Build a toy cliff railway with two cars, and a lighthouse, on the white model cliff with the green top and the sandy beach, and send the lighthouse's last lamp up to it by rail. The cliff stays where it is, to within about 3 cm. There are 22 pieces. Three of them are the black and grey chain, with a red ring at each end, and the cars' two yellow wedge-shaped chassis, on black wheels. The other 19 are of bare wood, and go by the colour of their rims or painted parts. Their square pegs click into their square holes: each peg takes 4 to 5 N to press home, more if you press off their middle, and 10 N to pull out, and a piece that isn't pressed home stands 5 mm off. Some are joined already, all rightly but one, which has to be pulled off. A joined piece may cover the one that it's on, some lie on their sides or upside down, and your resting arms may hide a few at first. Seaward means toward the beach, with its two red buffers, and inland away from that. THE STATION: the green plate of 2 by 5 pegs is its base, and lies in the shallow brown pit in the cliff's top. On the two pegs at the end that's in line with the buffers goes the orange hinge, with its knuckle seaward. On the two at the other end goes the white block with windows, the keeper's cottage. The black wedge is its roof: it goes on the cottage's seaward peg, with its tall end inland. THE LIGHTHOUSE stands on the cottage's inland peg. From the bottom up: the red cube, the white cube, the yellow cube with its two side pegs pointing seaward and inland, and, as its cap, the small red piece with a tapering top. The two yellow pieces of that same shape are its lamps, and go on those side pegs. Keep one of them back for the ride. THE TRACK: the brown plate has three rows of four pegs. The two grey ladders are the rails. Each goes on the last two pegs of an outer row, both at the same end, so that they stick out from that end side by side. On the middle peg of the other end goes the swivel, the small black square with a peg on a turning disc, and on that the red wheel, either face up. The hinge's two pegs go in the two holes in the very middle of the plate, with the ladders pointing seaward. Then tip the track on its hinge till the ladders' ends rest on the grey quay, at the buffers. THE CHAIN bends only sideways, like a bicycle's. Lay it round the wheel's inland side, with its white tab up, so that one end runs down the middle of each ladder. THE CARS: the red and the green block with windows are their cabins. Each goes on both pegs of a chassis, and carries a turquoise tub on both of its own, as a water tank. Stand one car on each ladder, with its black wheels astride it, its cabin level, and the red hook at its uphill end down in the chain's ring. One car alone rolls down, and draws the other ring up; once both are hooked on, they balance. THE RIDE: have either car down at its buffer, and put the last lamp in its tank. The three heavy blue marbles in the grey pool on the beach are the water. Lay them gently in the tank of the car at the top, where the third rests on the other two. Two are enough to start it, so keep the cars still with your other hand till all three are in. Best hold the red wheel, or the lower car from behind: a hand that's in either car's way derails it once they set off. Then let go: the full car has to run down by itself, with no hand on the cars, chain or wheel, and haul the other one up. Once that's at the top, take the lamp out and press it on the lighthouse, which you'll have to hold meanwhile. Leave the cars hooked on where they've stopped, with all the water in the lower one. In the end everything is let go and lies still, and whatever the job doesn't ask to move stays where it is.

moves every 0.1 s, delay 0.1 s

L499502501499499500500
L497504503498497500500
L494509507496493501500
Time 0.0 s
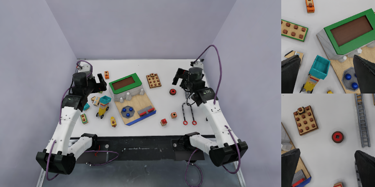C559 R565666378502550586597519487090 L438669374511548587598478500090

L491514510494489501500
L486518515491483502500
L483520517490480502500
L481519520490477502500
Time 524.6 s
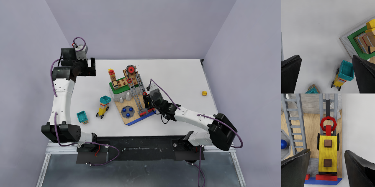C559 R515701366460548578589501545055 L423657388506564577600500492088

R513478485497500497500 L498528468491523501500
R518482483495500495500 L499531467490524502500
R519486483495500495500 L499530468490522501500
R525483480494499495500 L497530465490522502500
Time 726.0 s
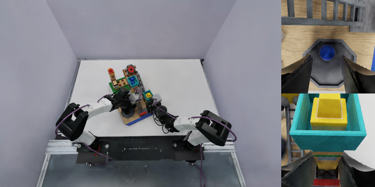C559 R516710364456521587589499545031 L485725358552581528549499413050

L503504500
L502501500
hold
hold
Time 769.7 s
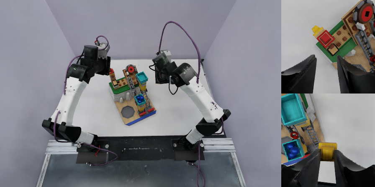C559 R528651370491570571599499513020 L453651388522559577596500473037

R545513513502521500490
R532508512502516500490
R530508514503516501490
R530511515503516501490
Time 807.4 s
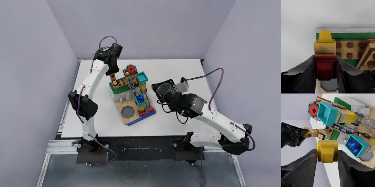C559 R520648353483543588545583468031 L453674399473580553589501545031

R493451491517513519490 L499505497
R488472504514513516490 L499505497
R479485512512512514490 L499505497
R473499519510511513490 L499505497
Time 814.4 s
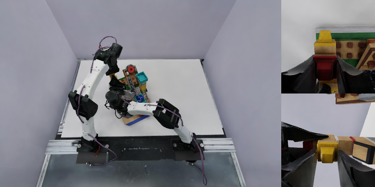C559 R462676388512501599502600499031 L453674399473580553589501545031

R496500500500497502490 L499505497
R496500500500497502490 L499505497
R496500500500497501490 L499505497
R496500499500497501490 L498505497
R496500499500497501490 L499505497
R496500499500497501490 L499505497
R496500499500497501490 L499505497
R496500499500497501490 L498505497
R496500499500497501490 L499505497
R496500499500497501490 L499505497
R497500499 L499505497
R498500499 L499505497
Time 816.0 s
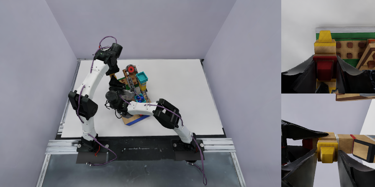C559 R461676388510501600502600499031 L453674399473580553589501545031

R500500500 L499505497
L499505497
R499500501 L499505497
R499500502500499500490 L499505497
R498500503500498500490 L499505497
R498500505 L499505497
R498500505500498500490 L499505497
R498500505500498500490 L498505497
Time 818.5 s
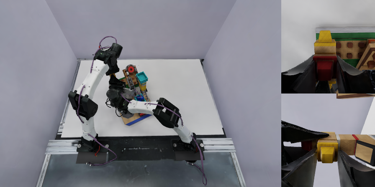C559 R459676391506501600500600499031 L453674399473580553589501545031

R499502509500499499490 L504511480490503499490
R500503510 L505512478489504499490
R500503509 L505512476488504499490
R500503509 L506513474487504499490
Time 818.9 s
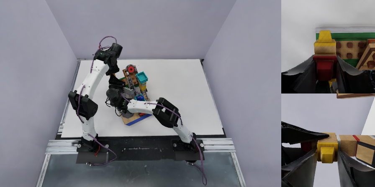C559 R459676391506501600500600499031 L453674399473580553589500545031

R500503509 L507513472487505499490
R500503508 L507513472487505499490
R500503508 L507513472487505499490
R500503509 L507513473487505499490
R500502509 L507513472487505499490
R500503508 L507513473487505499490
R500503508 L507513473487505499490
R500503508 L507513472487505499490
R500503509 L507513473487505499490
R500503508 L507513472487505499490
R500502510 L508514468485505498490
R501502512 L509516464483506498490
R501501514499498499490 L511516460481507498490
R501501516 L512517457480508498490
R501501516 L512517456480508498490
R501501515 L512517457480508498490
R501501515 L512517457480507498490
R502501515500496500490 L512517457480507498490
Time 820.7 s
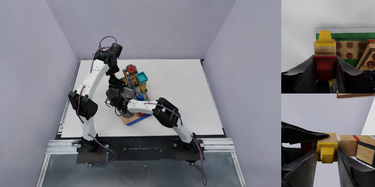C559 R459676391506501600500600499031 L453674399473580553589500545031

R503501515500495500490 L512517456480507498490
R503501515500495500490 L512517456480507498490
R502501515500495500490 L512517456480507498490
R501501515500498500490 L512517457480507498490
R499501515499501500490 L512517456480508498490
R500501515 L512517457480508498490
R500501515 L512517456480507498490
R502501514498498500490 L513518455479507497490
R502500514497496500490 L513518454479507498490
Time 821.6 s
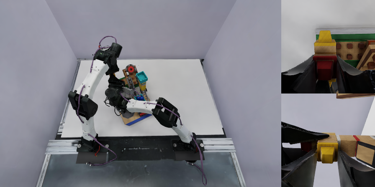C559 R458676392507502600500600498031 L453674400473580553590500544031

R502500513497496500490 L513518454479507498490
R502500513497496499490 L513518454479507497490
R502501513499496500490 L513518454479507497490
R502502513501496500490 L513518454479507498490
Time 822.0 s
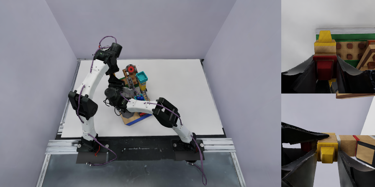C559 R458676392507503600500600497031 L453674400473580553590500544031

R502503513503496500490 L513517454479507498490
R502504513505496500490 L513518454479507498490
R502503513504496501490 L513517454479507497490
R502503513503497502490 L513517454479507498490
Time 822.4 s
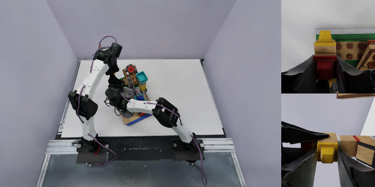C559 R458676392507501600501600498031 L453674400473580553590500544031

R502502513500497501490 L513518454479507498490
R502502513498497501490 L513518454479507498490
R502502513498497501490 L513518454479507498490
R502502513498497500490 L513517454479507498490
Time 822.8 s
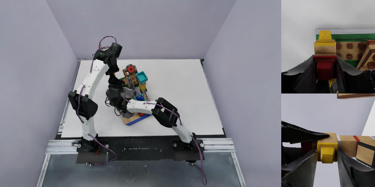C559 R458676392507500600501600500031 L453674400473580553590500544031

R502502513499497500490 L513518454479507498490
R502502513499497500490 L513518454479507498490
R502502513499497500490 L513518454479507498490
R502502513499497500490 L513518454479507498490
R502501513499497500490 L513517454479507498490
R502502513499497500490 L513518454479507498490
R502502513499497500490 L513517454479507498490
R502502513499497500490 L513518454479507498490
R501501508 L512517456480507498490
R501500503499499500490 L512517457480507498490
R500499499500500500490 L510515461482506498490
R500499494500501500490 L509514465484505498490
R500499495 L507512471486504499490
R500499495 L505511476489503499490
R500499495 L505511476489503499490
R500499495 L504510480491502500490
R501499495 L502509483492502500490
R500499495 L501508486493501500490
R500499495 L501508486493501500490
R500499495 L500507489495501500490
R500499495 L499506491496500501490
R500499495 L498505494497500501490
R500499496 L498505495
R501499497 L499505496498499500490
R502499498 L499505496
R502499498 L499505495
R501499498 L498505495497499501490
R501499498 L498505495497499501490
R502499498 L498505495
R501499498 L498505495
R501499498 L498505495
R502499498 L498505496
R501499498 L499505496
R502499498 L499505496
R502499498 L499505496
R501499498 L499505496
R501499498 L499505496
R501499498 L499505496
R501499498 L499505496
R502499498 L499505496
R502499498 L499505496
R501499498 L499505496
R502499498 L499505496
R501499498 L499505496
R501499498 L499505496
R502499498 L498505496
R502499498 L498505496
R501499498 L498505496
R501499498 L499505496
R502498496 L498505496
R502498495 L498505496
R502498495 L499505496
R502498495 L499505496
R502498495 L499505496
R501498495 L499505496
R502498495 L499505496
R502498496 L499505496
R502499495 L499505496
R502498495 L499505496
R502498496 L499505496
R502498495 L499505496
R501498495 L498505496
R502498496 L498505496
R502498496 L499505496
R502498495 L498505496
R502498495 L498505496
R502498495 L498505496
R502498496 L499505496
R502498495 L498505496
R502498496 L499505496
R502499496 L498505496
R502499496 L498505496
R502499496 L499505496
R502498496 L499505496
R502498496 L498505496
R502499496 L498505496
R501499497 L498505496
R500500499 L498505496
R500500499500500500516 L499505496
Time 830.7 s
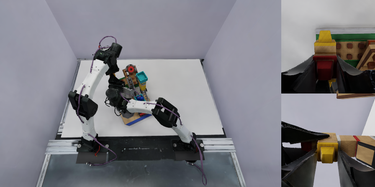C559 R458676392507500600500600499031 L453674400473580553589500545031

R500500499500500500516 L498505496
R500500499500500500514 L498505496
L499505496
L498505496
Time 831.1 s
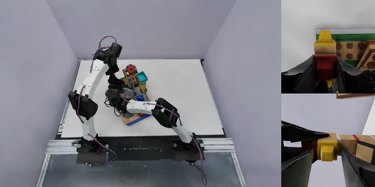C559 R459676391508500600500600500045 L453674400473580553589500545031

L498505496
L498505496
L498505496
L498505496
L498505496
L498505496
L498505496
L498505496
L498505496
L498505496
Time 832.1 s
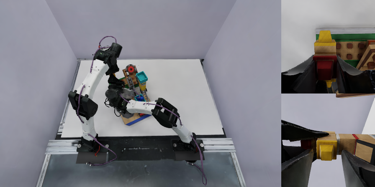C559 R458676391507501600500600499045 L453674400473580553589500545031

L498505496
L498505496
R501499495 L498505496
R502499491 L498505496
R505498480 L498505496
R508493470 L498505496
R508494460 L498505496
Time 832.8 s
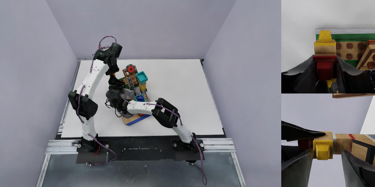C559 R459678389506501600501600499045 L453674400473580553589500545031

R507493455 L498505496
R507491464501503503500 L498505496498500501526
R509489475502504504500 L498505496498500501526
R509489488502504505500 L499501495498500501522
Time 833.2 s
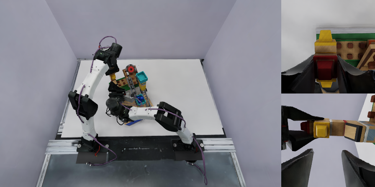C559 R459678377504501600504600498045 L453675399472581551589502545044

R509491495501504504500 L502491498
R506492497501504503500 L505477496506500498500
R505492497501503503500 L508465495509500496500
R504492497501503502500 L510457494511500495500
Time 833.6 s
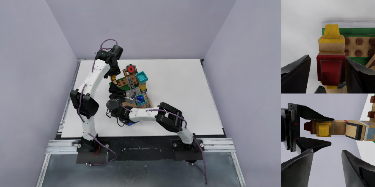C559 R461678376505501600502600499045 L452679396470584545589508544056

R504492497501502502500 L510455493512499495500
R504492497501502502500 L508459493511499496500
R503492497501502502500 L506465494510499497500
R503492497501502502500 L504468495509499498500
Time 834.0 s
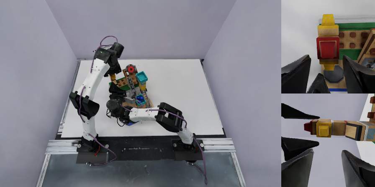C559 R461678376505501600502600499045 L455671394473583549590504544056

R503492497501502502500 L502471497509498498500
R503492497501502502500 L502473499509498498500
R503492497501502502500 L501475500509498498500
R503492497501502502500 L501479501509498499500
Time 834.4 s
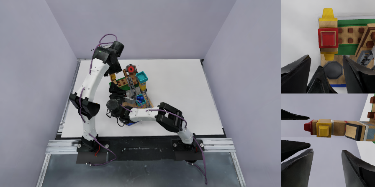C559 R461678376505501600502600499045 L456666392474583550590502543056

R503492497 L501478502509498499500
R502494497 L502477502509498499500
R501496498 L501477503510498498500
L500479504509498499500
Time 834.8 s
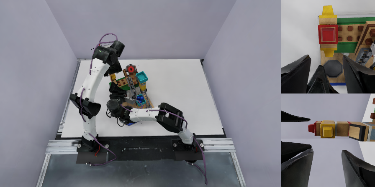C559 R462676375507500600500600500045 L456665390474583550590502543056

L499482503509498499500
L499482504509498499500
L499483505509498499500
L499483505509498499500
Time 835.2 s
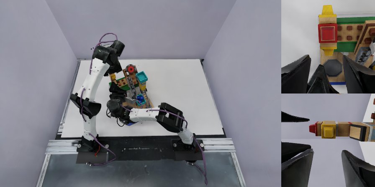C559 R462675375507500600499600500045 L457664390474583550590502543056

L499482505509498499500
L499482505509498499500
L499482505510498499500
L500482506510498499500
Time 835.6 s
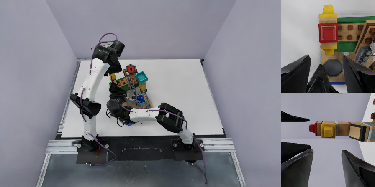C559 R462675375507500600500600500045 L457664390474583550590502543056

L500483506510498499500
L500483506510498499500
L500483506510498498500
L499483506510498498500
L499483506510498498500
L500482506510498498500
L500481506510498498500
L500481506510498498500
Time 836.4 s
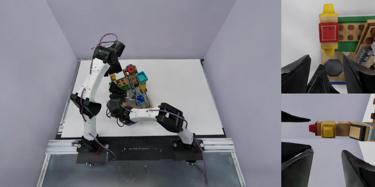C559 R462675375507500600500600500045 L457664390473583549590503543056

L500481506510498498500
L500480506510498498500
L500480506510498498500
L500481506510499498500
L500485505509499499500
L500486505508499499500
L500486505508499499500
